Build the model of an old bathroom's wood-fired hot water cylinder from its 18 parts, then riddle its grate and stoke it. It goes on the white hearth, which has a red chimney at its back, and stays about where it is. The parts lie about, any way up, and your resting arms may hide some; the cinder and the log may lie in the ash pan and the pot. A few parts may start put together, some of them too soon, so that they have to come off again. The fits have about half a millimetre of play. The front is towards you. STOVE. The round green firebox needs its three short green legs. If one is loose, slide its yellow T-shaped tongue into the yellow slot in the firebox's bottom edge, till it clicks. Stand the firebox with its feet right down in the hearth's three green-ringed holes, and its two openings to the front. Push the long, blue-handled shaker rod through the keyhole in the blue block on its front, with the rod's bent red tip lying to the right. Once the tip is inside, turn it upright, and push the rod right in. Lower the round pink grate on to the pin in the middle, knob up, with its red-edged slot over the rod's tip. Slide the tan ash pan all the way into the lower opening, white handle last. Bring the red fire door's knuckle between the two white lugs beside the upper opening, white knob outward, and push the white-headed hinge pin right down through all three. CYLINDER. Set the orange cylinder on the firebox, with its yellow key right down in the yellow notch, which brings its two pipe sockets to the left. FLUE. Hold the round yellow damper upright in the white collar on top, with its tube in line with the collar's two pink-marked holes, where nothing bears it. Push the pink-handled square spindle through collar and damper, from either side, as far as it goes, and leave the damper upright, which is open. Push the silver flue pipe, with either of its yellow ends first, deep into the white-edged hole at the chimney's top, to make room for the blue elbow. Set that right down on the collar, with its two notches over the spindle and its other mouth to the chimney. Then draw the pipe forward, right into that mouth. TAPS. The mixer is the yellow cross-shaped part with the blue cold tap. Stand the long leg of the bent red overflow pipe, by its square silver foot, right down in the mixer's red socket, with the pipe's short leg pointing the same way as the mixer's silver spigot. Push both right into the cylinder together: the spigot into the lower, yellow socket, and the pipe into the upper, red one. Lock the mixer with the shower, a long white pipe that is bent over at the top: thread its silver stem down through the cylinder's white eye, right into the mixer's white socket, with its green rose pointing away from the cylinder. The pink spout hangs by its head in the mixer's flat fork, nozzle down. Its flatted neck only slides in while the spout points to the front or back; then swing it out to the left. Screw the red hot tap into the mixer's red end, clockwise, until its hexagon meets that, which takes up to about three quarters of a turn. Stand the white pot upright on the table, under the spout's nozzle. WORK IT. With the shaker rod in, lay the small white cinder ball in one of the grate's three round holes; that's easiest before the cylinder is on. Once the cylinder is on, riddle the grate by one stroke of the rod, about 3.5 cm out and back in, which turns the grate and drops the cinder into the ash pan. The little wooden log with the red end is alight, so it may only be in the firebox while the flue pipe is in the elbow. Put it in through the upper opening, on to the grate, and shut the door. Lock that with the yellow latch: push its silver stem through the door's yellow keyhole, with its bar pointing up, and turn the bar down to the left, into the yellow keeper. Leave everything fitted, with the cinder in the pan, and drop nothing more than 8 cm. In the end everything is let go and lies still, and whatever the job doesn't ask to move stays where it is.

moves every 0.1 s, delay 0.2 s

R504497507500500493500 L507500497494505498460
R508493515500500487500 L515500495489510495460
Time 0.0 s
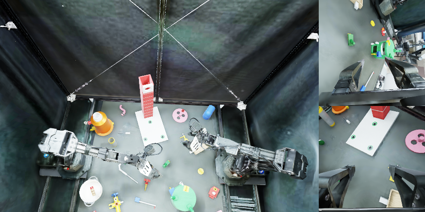C564 R546772336437571531437477426062 L512776286578560480543427447063

R509487519499499484500 L521498496484512493473
R510484518498499483500 L525493499482511492493
R513483515497498483500 L525492496482513491500
R515481513497497483500 L523492495483514491500
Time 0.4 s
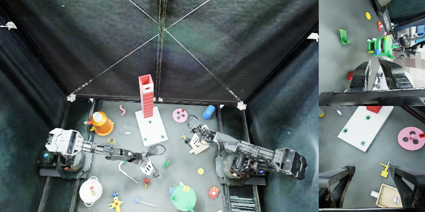C564 R550770340450581529435486425062 L515778283575554463534419452023

R517478512496497484500 L523492495483514491500
R518477509494496484500 L523492495483514491500
R519475507493496486500 L523491496483513491500
R518476505493496487500 L521490498485511492500
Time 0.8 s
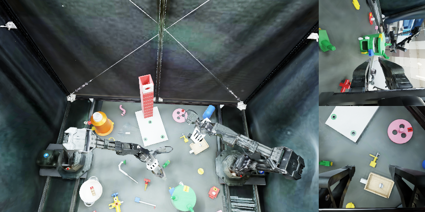C564 R557765343468592523436497423062 L522779279570539440522409466022

R512479503495497491500 L516490500488508493500
R506487501498499496500 L516489500488509493500
R501493501 L517490500488509493500
R499495501 L515489501489508493500
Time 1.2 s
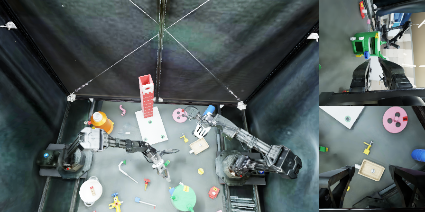C564 R563759344482597514440500420062 L527780276561524425513403480022

R498495501 L514488502490506493500
R498495501 L513489503491505494500
R498495501 L512488503492505494500
R498495502 L513486505492505493500
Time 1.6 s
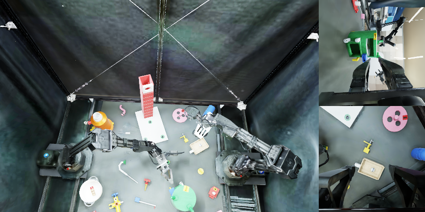C564 R564759344482598513440500420062 L530780273553512416508401491022

R498495501 L511488505493504494500
R498495501 L507490506496501496500
R498495501 L505492507499499497500
R498495501 L504494507
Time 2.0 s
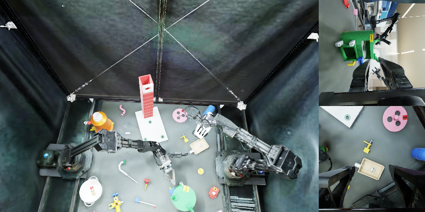C564 R564759344482598513440500420062 L532778271547502412503400499022

R498496501 L504493507500498497500
R498495501 L504493507
R498495502 L504494507
R498496501 L504494507
R498495501 L503495507
R498495502 L503494507
R498495502 L503493507
R498495501 L504495507
